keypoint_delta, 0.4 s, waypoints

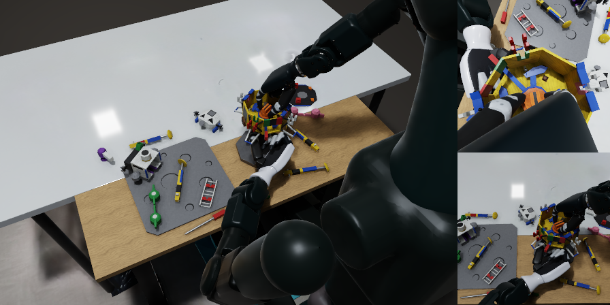R 102 730 732, -37 89 -26, -67 -5 74, 25, tips -32 61 213, -22 101 208, -28 67 143, -46 80 131, -69 89 130. L 105 798 734, -15 -11 98, 95 26 17, 41, tips 6 62 219, 0 122 214, 16 73 153, 34 84 140, 58 94 142. Camera 901, 0 78 63, 100 0 0

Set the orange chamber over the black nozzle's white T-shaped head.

R501501490476499531513502496t500500500i500500500 L500500501461485494539506507i500500500
